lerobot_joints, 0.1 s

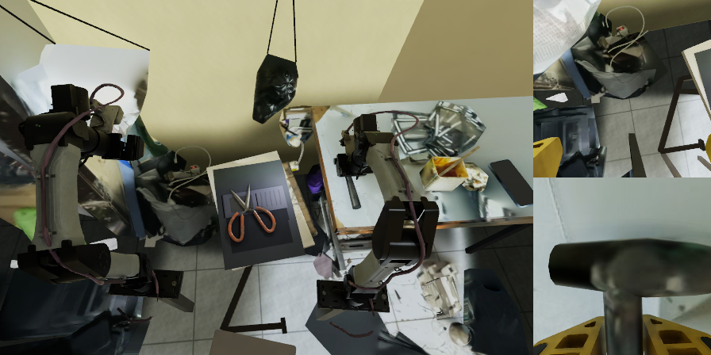R joints 2 94 78 -58 -3 -6, 352 -286 134, 26 6 -96, 15 -99 -2, 21. L joints 12 78 98 -84 6 11, 277 355 301, 46 -1 -89, -1 -100 1, 94. Camera -159 -50 947, 50 2 -86, 6 -100 1
{"right_j1.pos": 2.5, "right_j2.pos": 94.4, "right_j3.pos": 77.6, "right_j4.pos": -58.2, "right_j5.pos": -2.9, "right_j6.pos": -5.6, "right_grip.pos": 22, "left_j1.pos": 12.3, "left_j2.pos": 77.9, "left_j3.pos": 98.4, "left_j4.pos": -83.7, "left_j5.pos": 5.9, "left_j6.pos": 11.4, "left_grip.pos": 100}

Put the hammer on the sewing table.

{"right_j1.pos": 2.2, "right_j2.pos": 95.0, "right_j3.pos": 77.7, "right_j4.pos": -57.0, "right_j5.pos": -3.6, "right_j6.pos": -5.9, "right_grip.pos": 0, "left_j1.pos": 12.3, "left_j2.pos": 77.9, "left_j3.pos": 98.4, "left_j4.pos": -83.7, "left_j5.pos": 5.9, "left_j6.pos": 11.4, "left_grip.pos": 100}
